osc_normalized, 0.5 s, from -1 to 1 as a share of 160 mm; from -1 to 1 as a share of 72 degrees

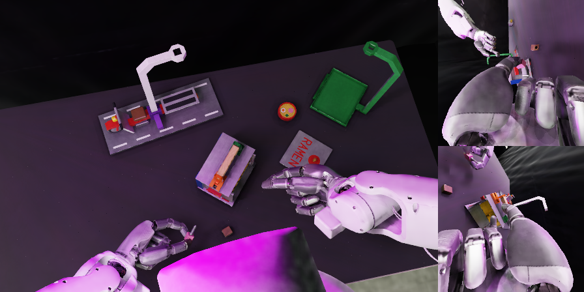R 339 -108 163, 13 95 -28, -22 30 93, 27, tips -49 -75 200, -46 -110 199, -28 -77 98, -6 -78 91, 12 -85 82. L 274 81 92, -16 -92 -35, 70 15 -70, 12, tips -43 87 192, -43 106 193, -26 79 99, -6 81 93, 13 87 83. Camera 172 34 1059, 29 -6 -96, -21 -98 0

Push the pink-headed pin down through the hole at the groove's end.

[-0.173, 0.123, -0.153, 0.026, 0.577, -0.415, 0.36, 0.000, 0.000, 0.000, 0.000, 0.000, 0.000, 0.000, 0.000, 0.000, 0.000, 0.000, 0.000, 0.000, 0.000, 0.000, 0.152, -0.129, 0.136, -0.189, 0.414, 0.365, 1.00, 0.000, 0.000, 0.000, 0.000, 0.000, 0.000, 0.000, 0.000, 0.000, 0.000, 0.000, 0.000, 0.000, 0.000, 0.000]
